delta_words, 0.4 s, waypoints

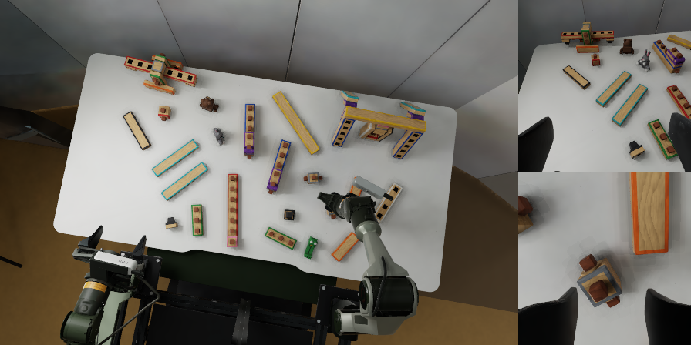R 240 1227 34, 0 100 4, 90 2 -43, 48. L -333 1017 -38, 16 52 84, 98 4 -21, 100. Camera 1295, 0 99 11, 100 0 0

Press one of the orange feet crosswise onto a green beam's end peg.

R right 20 down 21 near 122 tipnear 3 cw 17 open 1
